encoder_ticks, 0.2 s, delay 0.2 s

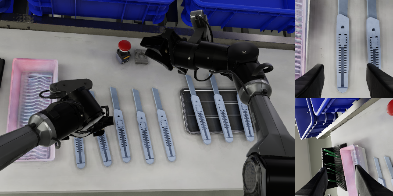R joints -6 100 -77 71 56 -17, 443 -162 245, 51 73 -45, -11 -47 -88, 32. L joints -52 112 -87 14 61 -64, 305 -5 91, 20 2 -98, 9 -100 0, 52. Camera 5 0 875, 43 -20 -88, -10 -98 18
1975,3183,1176,2861,2691,1854,32,1457,3324,1053,2209,2738,1316,52

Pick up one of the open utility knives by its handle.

1975,3183,1177,2861,2691,1854,31,1393,3304,1209,2240,2622,1213,42
